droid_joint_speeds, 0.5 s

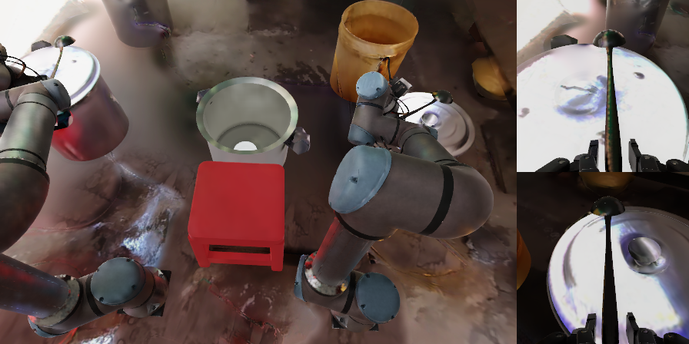R joints 76 -79 113 -154 -119 -144, 595 -477 218, 31 -57 -76, -85 -53 5, 34. L joints 117 -85 102 -146 -103 192, 547 694 341, 64 8 -76, 18 -98 5, 34. Camera -109 -29 996, 50 2 -86, 6 -100 1

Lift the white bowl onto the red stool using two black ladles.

[0.00, 0.01, 0.00, -0.01, 0.00, 0.00, 0.61, 0.00, 0.00, 0.00, 0.00, 0.00, 0.00, 0.61]
